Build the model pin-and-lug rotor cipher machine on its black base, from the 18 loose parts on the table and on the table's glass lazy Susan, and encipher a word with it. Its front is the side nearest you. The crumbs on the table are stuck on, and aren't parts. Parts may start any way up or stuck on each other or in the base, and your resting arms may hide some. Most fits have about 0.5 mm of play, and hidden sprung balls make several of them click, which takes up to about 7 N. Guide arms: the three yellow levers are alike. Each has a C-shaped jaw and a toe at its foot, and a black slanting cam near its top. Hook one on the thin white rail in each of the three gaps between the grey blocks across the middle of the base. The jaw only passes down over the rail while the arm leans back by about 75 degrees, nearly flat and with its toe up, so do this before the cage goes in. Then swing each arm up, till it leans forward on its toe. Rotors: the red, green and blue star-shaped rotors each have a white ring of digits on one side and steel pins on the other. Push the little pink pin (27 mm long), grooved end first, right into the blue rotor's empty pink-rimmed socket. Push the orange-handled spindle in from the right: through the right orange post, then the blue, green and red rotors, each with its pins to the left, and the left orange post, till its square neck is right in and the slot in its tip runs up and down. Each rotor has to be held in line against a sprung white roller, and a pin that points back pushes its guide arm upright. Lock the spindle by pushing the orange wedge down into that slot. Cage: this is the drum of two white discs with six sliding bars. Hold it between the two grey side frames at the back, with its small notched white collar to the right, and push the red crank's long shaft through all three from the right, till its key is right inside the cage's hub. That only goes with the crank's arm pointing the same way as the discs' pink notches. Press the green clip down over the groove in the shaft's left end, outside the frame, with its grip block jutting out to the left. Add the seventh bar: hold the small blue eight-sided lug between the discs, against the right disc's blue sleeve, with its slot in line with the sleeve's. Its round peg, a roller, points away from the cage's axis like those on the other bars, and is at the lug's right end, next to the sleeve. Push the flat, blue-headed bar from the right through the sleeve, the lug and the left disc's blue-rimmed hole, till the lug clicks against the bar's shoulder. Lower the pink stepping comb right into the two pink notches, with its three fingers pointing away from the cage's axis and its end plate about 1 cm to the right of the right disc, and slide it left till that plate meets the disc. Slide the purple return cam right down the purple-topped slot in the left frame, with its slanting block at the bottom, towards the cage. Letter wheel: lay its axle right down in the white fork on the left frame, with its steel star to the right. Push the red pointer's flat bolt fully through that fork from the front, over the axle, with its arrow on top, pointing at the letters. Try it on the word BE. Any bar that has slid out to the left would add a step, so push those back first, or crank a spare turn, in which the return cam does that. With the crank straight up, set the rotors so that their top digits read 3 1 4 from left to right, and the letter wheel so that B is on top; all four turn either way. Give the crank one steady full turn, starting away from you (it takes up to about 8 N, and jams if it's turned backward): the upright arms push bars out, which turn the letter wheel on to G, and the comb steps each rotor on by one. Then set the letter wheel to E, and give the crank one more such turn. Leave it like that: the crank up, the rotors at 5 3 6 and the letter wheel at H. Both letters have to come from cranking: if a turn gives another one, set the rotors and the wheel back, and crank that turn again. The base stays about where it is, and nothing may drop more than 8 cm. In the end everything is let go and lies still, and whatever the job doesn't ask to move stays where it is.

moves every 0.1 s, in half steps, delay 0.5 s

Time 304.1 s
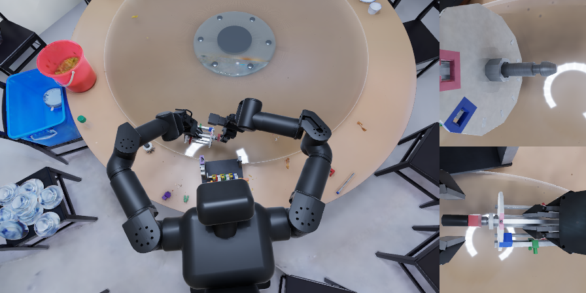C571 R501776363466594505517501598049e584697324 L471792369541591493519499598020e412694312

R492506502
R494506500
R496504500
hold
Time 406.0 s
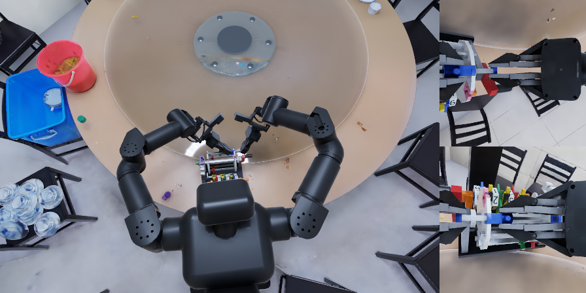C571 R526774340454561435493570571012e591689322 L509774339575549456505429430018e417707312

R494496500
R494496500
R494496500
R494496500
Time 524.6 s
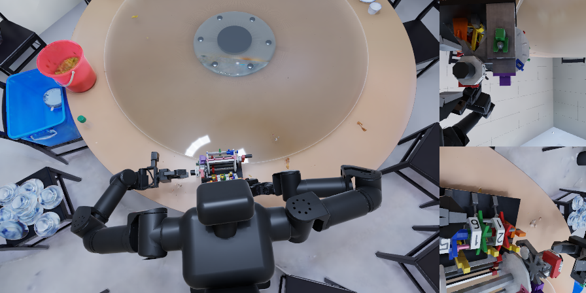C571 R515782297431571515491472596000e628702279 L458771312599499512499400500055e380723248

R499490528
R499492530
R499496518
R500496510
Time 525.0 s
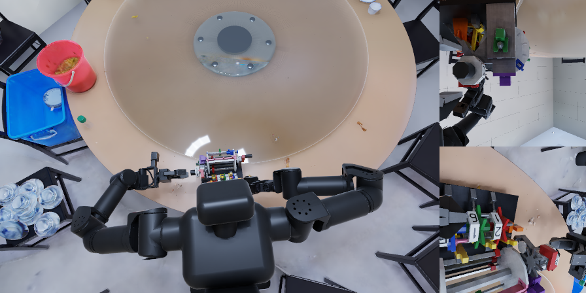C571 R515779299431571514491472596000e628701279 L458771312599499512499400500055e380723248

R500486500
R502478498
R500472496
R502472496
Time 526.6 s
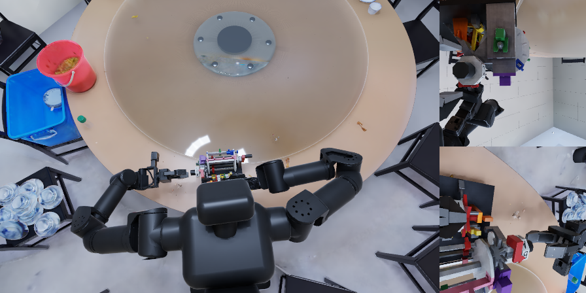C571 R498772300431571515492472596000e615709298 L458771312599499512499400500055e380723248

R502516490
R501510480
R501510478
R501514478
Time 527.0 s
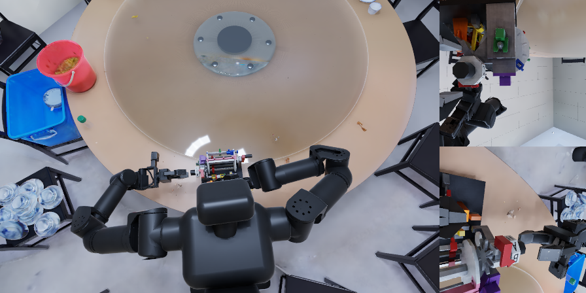C571 R493775301431571515491471595000e609714302 L458771312599499512499400500055e380723248

R501518480
R501520480
R502522486
R502522488
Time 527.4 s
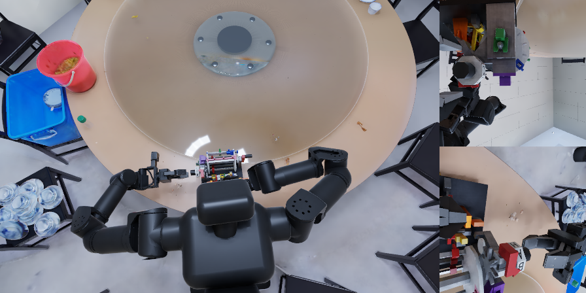C571 R493778299431571515492471595000e609715302 L458771312599499512499400500055e380723248

R502514494
R502504496
R500488498
R502478494
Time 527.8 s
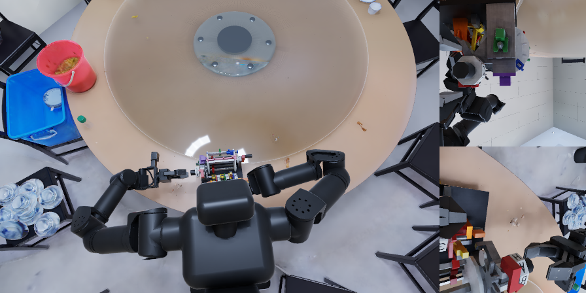C571 R493782295431571515491471595000e609717301 L458771312599499512499400500055e380723248

R500472496
R500472498
R500482502e502486508
R500492504e502488506
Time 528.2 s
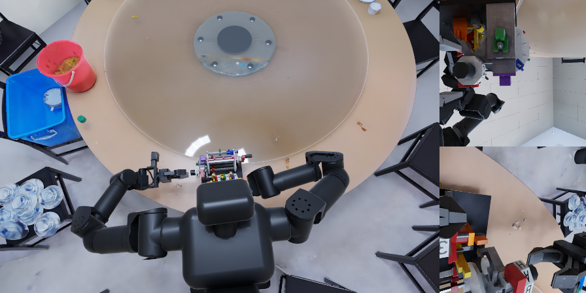C571 R493784294431571515491472596000e608718300 L458771312599499512499400500055e380723248

hold
hold
hold
R514488500500500500540
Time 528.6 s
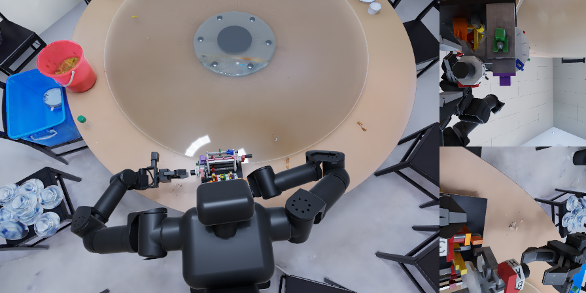C571 R493779292431571514491472596000e608718301 L458771312599499512499400500055e380723248

R526476495500500500540
R544464511498502496535
R557458524496502492516
R555458546498504490506
R552464550496504488500
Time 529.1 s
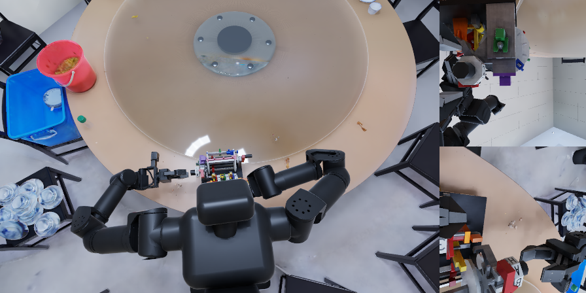C571 R494778293431571515491472596005e609716301 L458771312599499512499400500055e380723248

R548468553498502488500
R546470557498502488500
R548472557496504488500
R546474561496504488500
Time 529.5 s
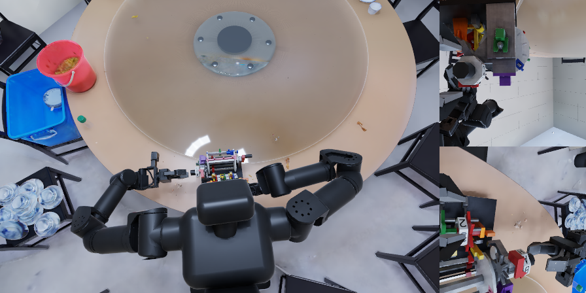C571 R503772294434574512491476597043e617707296 L458771312599499512499400500055e380723248

R546478561496504488500
R546478563496504486500
R546480559496504486500
R544482561494504486500
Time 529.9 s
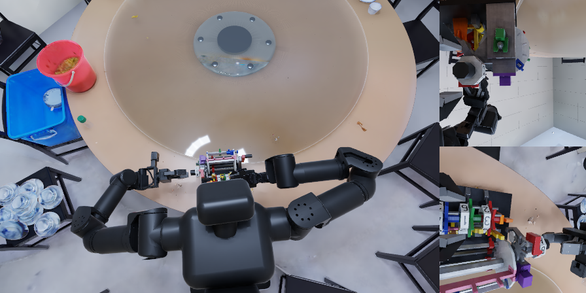C571 R513766303442581508489483598044e623697291 L458771312599499512499400500055e380723248

R544486561494504486500
R536488557496502488500
R525492539498502492500
R517502530498502494500
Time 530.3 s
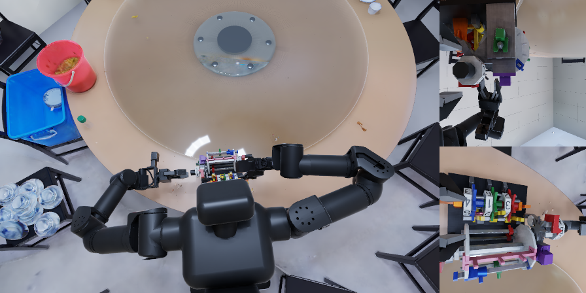C571 R523762314450586504489489599044e625691289 L458771312599499512499400500055e380723248

R515512526496502492500
R513512524496502494500
R511510520498500496500
R508508516498500496500
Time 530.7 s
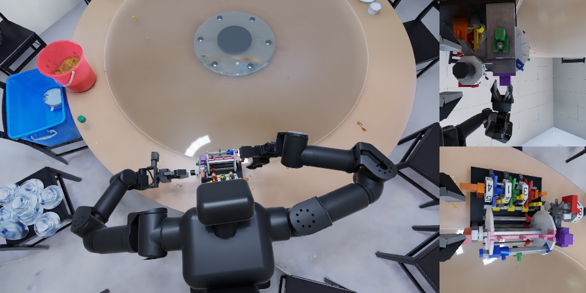C571 R531760324458591500490495599044e624689291 L458771312599499512499400500055e380723248

R504506510
R504504510500500496500
R504504508
R504504510498500498500
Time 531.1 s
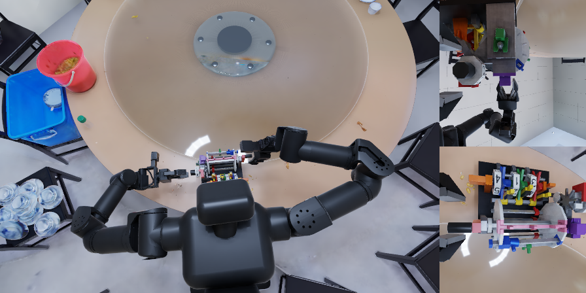C571 R534761329462592498491498600044e623689293 L458771312599499512499400500055e380723248

R506504510
R504504508498502498500
R502502504
hold
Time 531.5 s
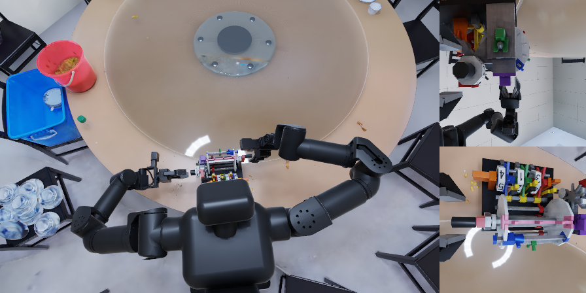C571 R535763331464593497491499600044e622689294 L458771312599499512499400500055e380723248

hold
hold
R496512500
R492522500
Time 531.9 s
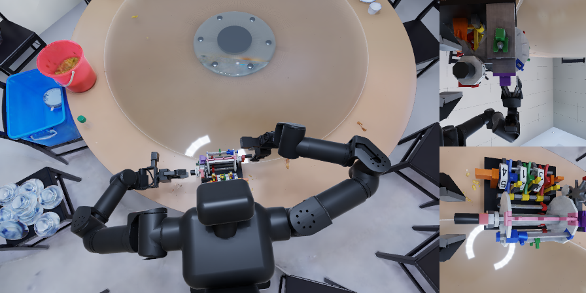C571 R536764333465594496491501600044e621689295 L458771312599499512499400500055e380723248

R492526496
R492522496
R494518496500500502500
R496512496
R500510498
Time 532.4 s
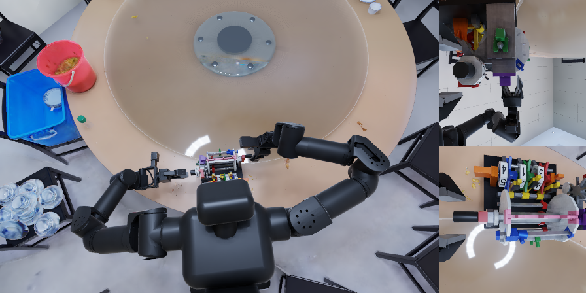C571 R535765333465594497492501600044e621689296 L458771312599499512499400500055e380723248

R498510500
R496512498
R496512498
R496512498
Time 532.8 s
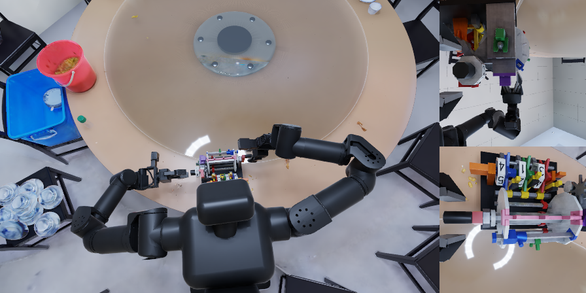C571 R533769333465594496492501600044e620691297 L458771312599499512499400500055e380723248

R498508498
R500504498
hold
hold
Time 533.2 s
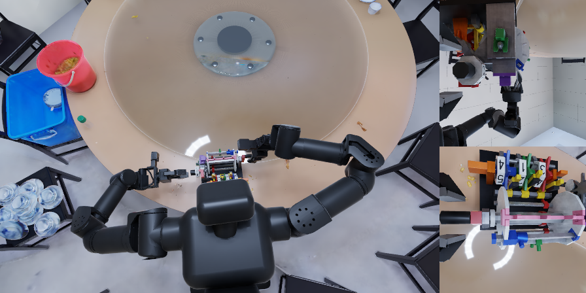C571 R533770333465594497492501600044e620692298 L458771312599499512499400500055e380723248

hold
R500502500500500500460
R500502500500500500460
R500500500500500500468
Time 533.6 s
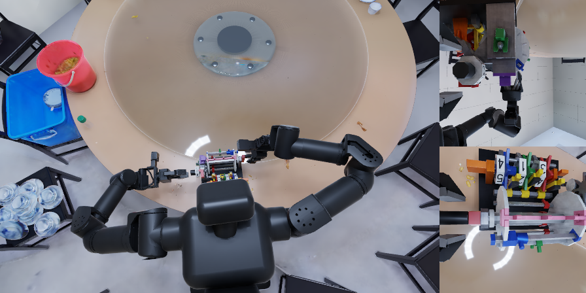C571 R533771332465594496492501600044e619692298 L458771312599499512499400500055e380723248

R500500500500500500483
R500500500500500500483
R500500500500500500483
hold
hold
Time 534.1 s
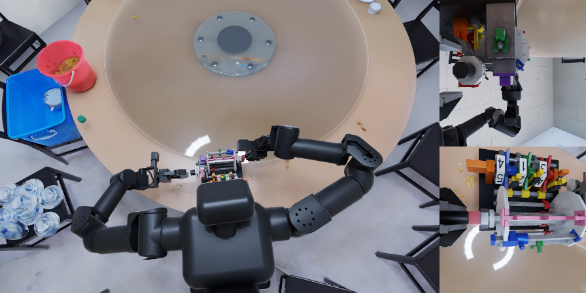C571 R533772332465594496492501600017e619692298 L458771312599499512499400500055e380723248

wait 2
R500500504
R500500508
R500502514
R499504518
R499506520
R499508522
R499512522
R499514520
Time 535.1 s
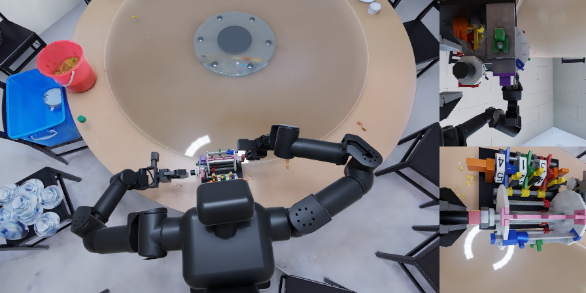C571 R533772333465593496492501600017e619692299 L458771312599499512499400500055e380723248

R499514518
R498516516
R498520514
R498520512
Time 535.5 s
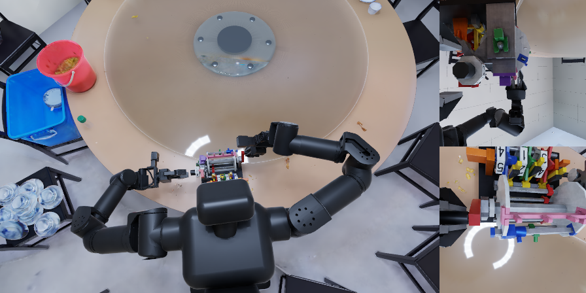C571 R532773338465593497492500600017e618693300 L458771312599499512499400500055e380723248

R500522510
R500524508
R500524506
R498526504
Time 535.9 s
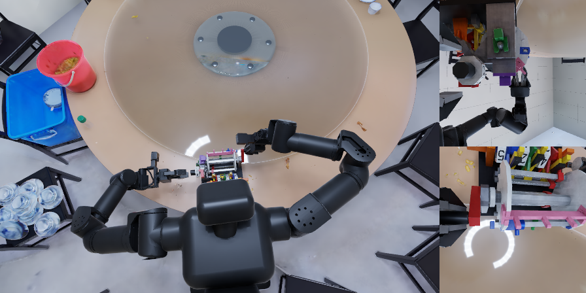C571 R532776342465593497492500600017e616694302 L458771312599499512499400500055e380723248

R498526500
R500526498
R500526494
R500526492
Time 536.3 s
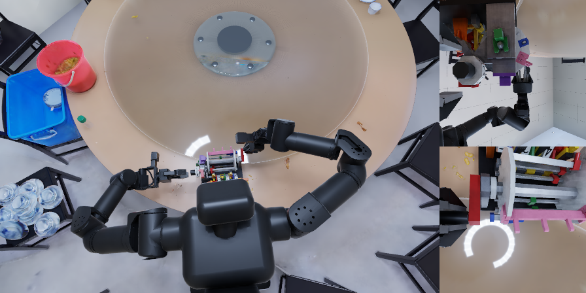C571 R532780344465593497492500600017e614696304 L458771312599499512499400500055e380723248

R500526488
R502526486
R502524484
R501522480
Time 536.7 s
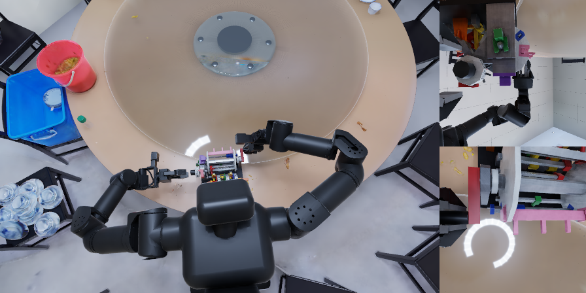C571 R532785345465593497492500600017e613698304 L458771312599499512499400500055e380723248

R501522478
R501520476
R501516474
R501514472
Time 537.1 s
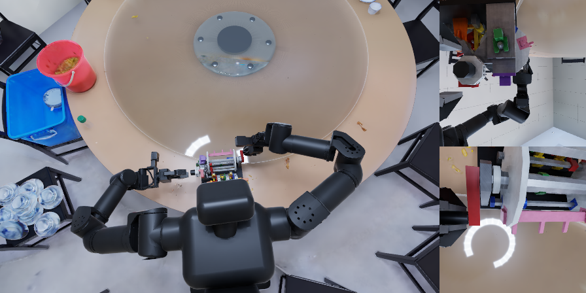C571 R532790344465593498492500600017e613700304 L458771312599499512499400500055e380723248

R501512468
R501512464
R501508462
R499504468
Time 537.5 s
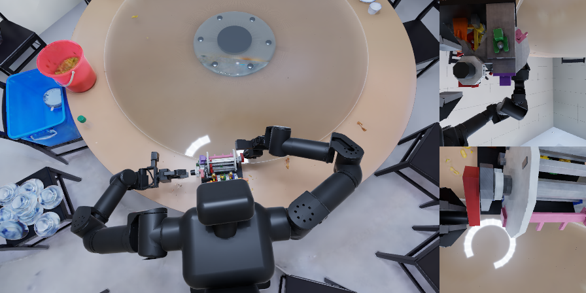C571 R532793341465594498492499600017e613701303 L458771312599499512499400500055e380723248

R499498474
R499496472
R499492472
R497490478
